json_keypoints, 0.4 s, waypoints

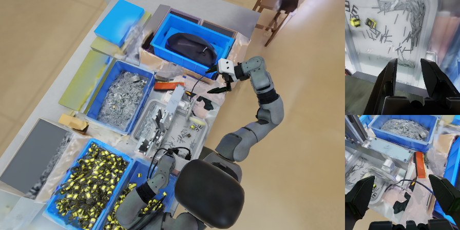R 173 -341 263, 68 43 -59, 52 -85 -3, 82. L 159 -27 105, 1 -25 -97, -13 96 -25, 34. Camera 146 -6 853, 13 -23 -96, -86 -50 0
{"right": {"points": [90.6, -392.9, 333.5, 146.2, -297.5, 264.2, 199.0, -384.5, 261.6]}, "left": {"points": [158.3, 3.2, 221.3, 155.6, -1.3, 98.4, 162.7, -53.3, 112.1]}}

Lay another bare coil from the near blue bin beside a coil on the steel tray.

{"right": {"points": [90.6, -392.8, 333.5, 146.2, -297.5, 264.1, 199.0, -384.5, 261.5]}, "left": {"points": [166.8, 90.7, 242.0, 144.2, 87.2, 121.1, 175.7, 42.7, 129.0]}}
